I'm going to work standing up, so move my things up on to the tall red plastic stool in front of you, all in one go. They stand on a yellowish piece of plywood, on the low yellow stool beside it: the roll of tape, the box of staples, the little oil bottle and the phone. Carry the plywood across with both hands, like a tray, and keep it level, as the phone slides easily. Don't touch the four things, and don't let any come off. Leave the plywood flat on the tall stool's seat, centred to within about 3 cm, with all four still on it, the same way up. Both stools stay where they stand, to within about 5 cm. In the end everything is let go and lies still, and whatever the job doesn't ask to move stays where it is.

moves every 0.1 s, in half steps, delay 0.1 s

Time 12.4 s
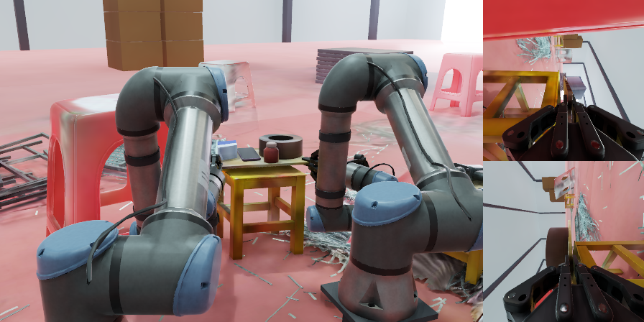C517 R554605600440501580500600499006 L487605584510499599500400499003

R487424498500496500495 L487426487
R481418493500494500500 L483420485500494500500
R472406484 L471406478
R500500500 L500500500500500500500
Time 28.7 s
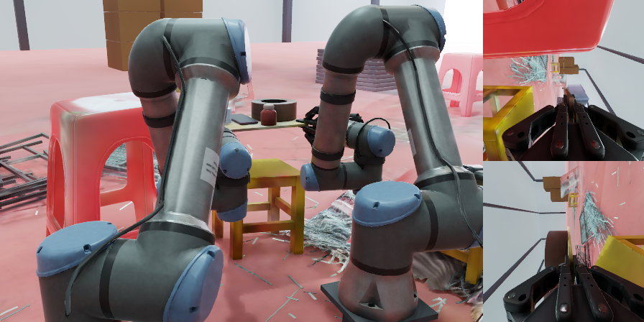C517 R545572598440502580500600498009 L480572574477499597500400499009

R433408468 L429410476
R429410468502502501491 L428412475500504500490
R427416468 L423416475
R423418466502504501491 L420420476500504500490
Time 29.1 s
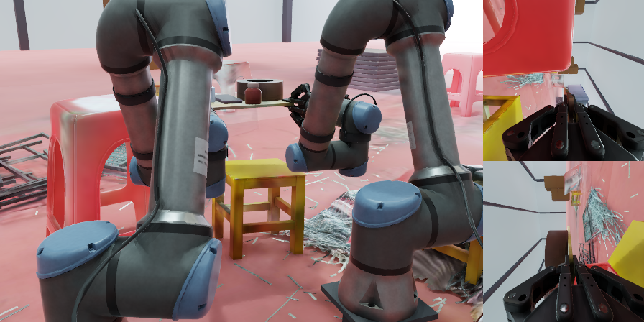C517 R532556592441501581500600499009 L467556569479499598500400499009

R429426468 L427430477
R434434471500504500491 L430438478500504500490
R446450477 L444454483
R454458479 L453462487
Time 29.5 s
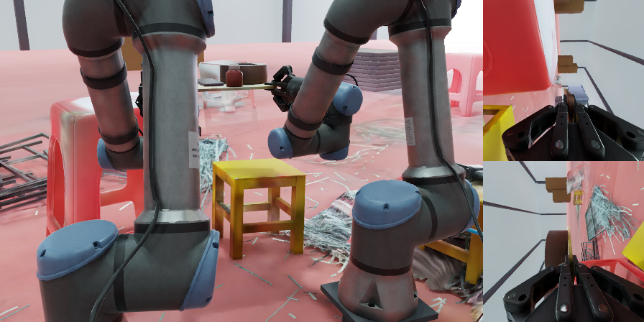C517 R520544587443502582501600498009 L454544565481499598500400499009

R469472486502502501491 L468476493
R476478490 L474482494
R487490495 L488492496
R495492497 L495496497
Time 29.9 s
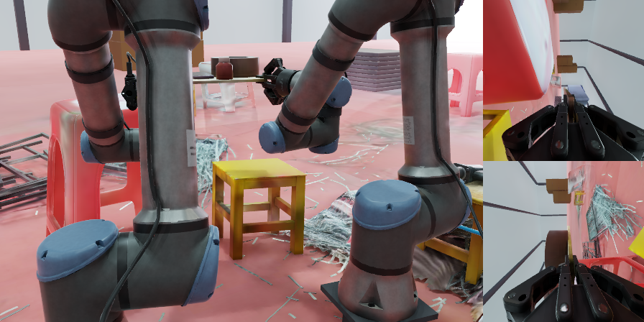C517 R515541585443501582500600499009 L449540564481499598500400499009

R500496500
R500496500
R500496500
R500496500
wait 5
R491492496 L492494498500502500490
R481486493 L482488495
R473484491 L474484494
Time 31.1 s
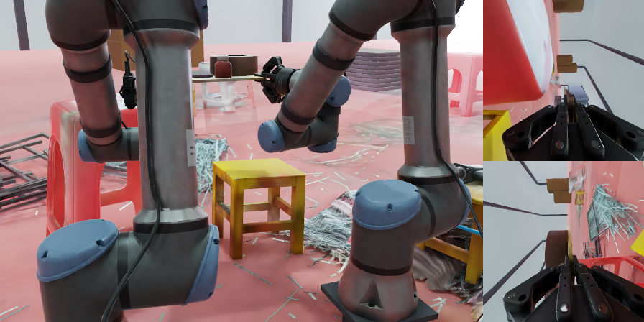C517 R514539584443501582500600499009 L448539564482499598500400499009

R473484491498502499491 L472484493
R473486491 L472484493
R471486490 L472484493500502500490
R471488490 L471486495
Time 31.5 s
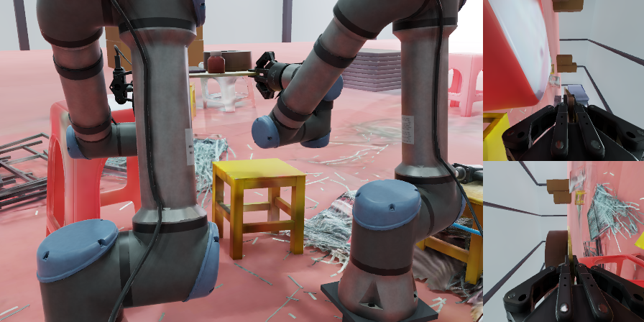C517 R509536583444501583500600499009 L443536562483499598500400499009

R473486491 L472486493
R473486491500502500491 L472486493
R471488490 L471488492
R471488490 L471488492
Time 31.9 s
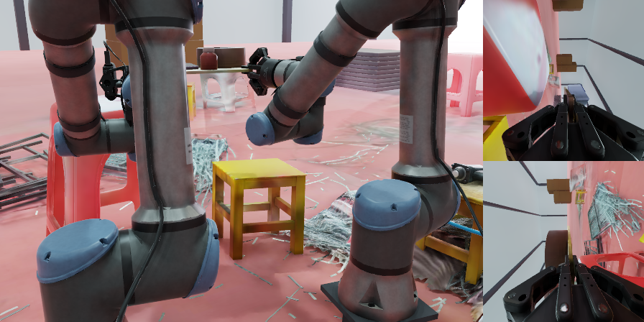C517 R504533581445501583500600499009 L438533561483499599500400499009

R471490490 L471488492
R471490490 L471490492
R470492489 L471492492500502500490
R470492489 L469492491
